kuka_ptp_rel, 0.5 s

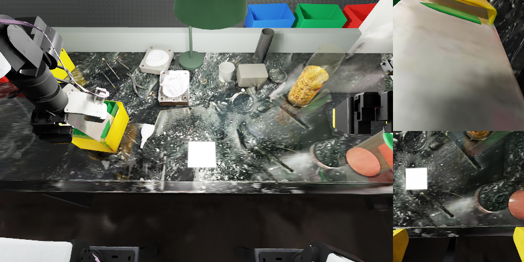R joints -22 70 80 -73 -11 -19, 257 -319 260, 47 1 -88, 0 -100 -1, 94. L joints 7 94 82 -72 -13 88, 309 322 164, 8 23 -97, -98 -15 -12, 76. Camera 59 -1 553, 50 1 -87, 1 -100 0

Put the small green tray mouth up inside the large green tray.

R: GRIP(94.4)
L: PTP_REL {A1 2.59, A2 -4.30, A3 -1.08, A4 0.77, A5 6.71, A6 -15.66}
L: GRIP(94.1)
